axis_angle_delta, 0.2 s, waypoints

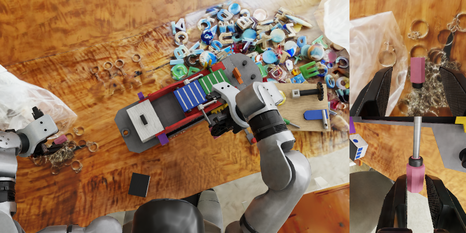R 255 -100 108, -26 43 -86, 43 -75 -50, 18. L 236 315 41, 28 -36 -89, -82 -57 -3, 49. Camera 117 -2 846, 23 1 -97, 4 -100 0

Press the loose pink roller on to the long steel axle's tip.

right position: 0.0 0.0 0.0; rotation: 0.89 0.44 -0.11 0.1; gripper: 0.0
left position: -0.1 -0.3 -1.4; rotation: -0.29 0.95 0.07 0.9; gripper: 4.8
